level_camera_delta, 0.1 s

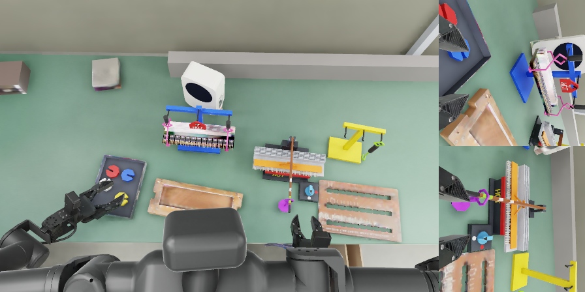R 301 1129 204, 7 57 82, 100 0 -8, 47. L -351 1186 320, 66 42 62, 69 0 -73, 61. Camera 1278, 1 92 38, 100 -1 0

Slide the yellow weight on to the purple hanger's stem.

R526496524501499500501 L468525464496497504503
